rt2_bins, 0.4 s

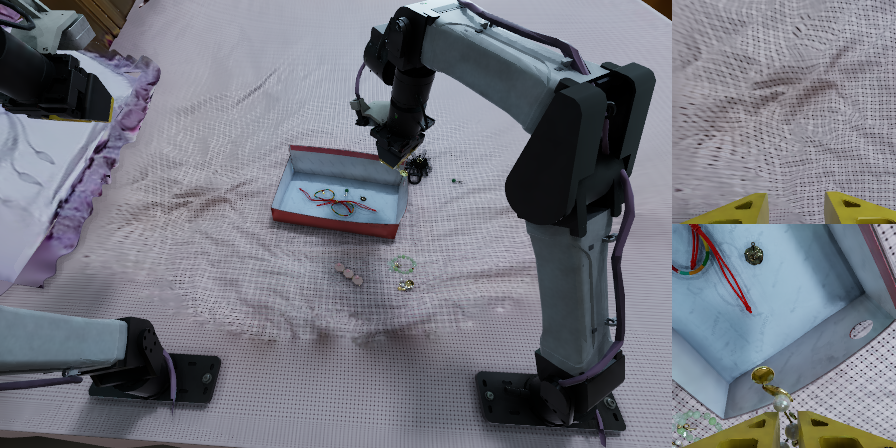R 380 -84 143, 6 3 -100, 74 -67 2, 7. L 278 360 310, 48 2 -87, 1 -100 -2, 22. Camera -69 -5 548, 59 6 -81, 6 -100 -3

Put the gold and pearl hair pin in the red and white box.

0 128 152 100 125 132 157 255 128 128 128 128 128 128 193
